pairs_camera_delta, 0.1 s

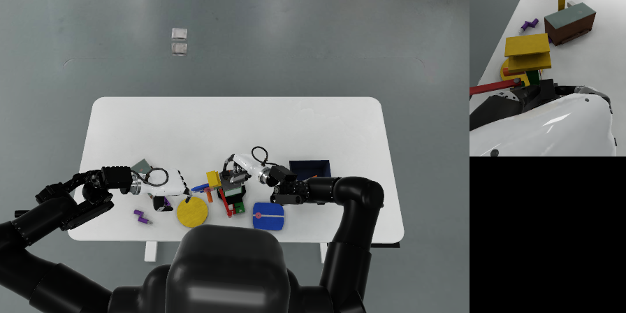R -36 59 1150, -81 36 47, -14 -89 44, 15, tips -20 119 200, -20 161 220, -32 110 174, -53 115 167, -72 125 156. L -163 141 986, 24 75 61, 88 -44 19, 39, tips 30 110 190, 32 184 200, 39 126 149, 60 131 142, 82 135 135. Camera 1221, -2 -40 -92

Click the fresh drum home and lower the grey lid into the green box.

R: position x=+0 y=+1 z=+5 rotation rx=+0.1 ry=+0.0 rz=-0.1 grip=-15 thumb thumb_x=+0 thumb_y=-1 thumb_z=+0 middle middle_x=+0 middle_y=+0 middle_z=+0 ring ring_x=+0 ring_y=+0 ring_z=+0 | L: position x=+0 y=+0 z=+0 grip=+4 thumb thumb_x=+0 thumb_y=+1 thumb_z=+0 index index_x=+0 index_y=-1 index_z=+0
